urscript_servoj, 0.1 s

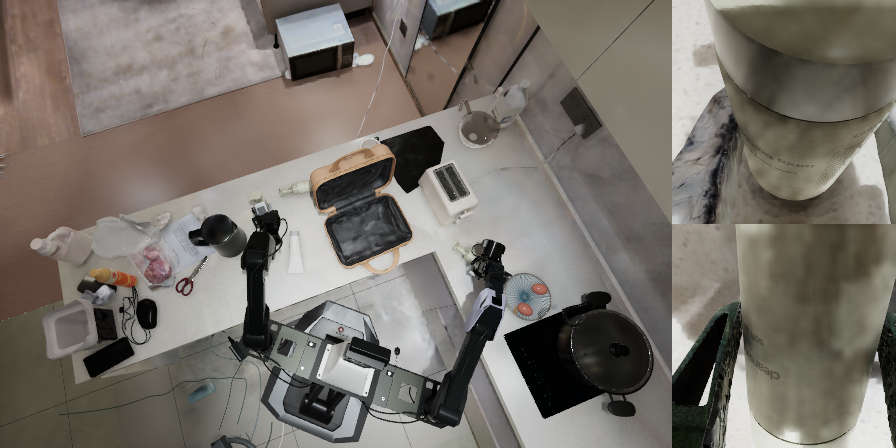R joints 0 148 -128 41 -10 108, 549 -361 31, 34 -16 -93, -87 32 -37, 48. L joints 16 131 -46 -63 22 -14, 459 530 63, 67 58 -46, 65 -76 -1, 48. Camera 118 85 1426, 27 10 -96, 34 -94 0
servoj([-0.0015, 2.5916, -2.2360, 0.7154, -0.1667, 1.8932]) # right
rq_move(135) # right
servoj([0.2855, 2.2798, -0.7987, -1.0960, 0.3800, -0.2427]) # left
rq_move(135) # left

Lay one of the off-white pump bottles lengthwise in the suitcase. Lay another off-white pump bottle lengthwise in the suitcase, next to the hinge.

servoj([-0.0015, 2.5910, -2.2343, 0.7140, -0.1667, 1.8932]) # right
rq_move(245) # right
servoj([0.2496, 2.1198, -0.7967, -0.9322, 0.3831, -0.3182]) # left
rq_move(249) # left
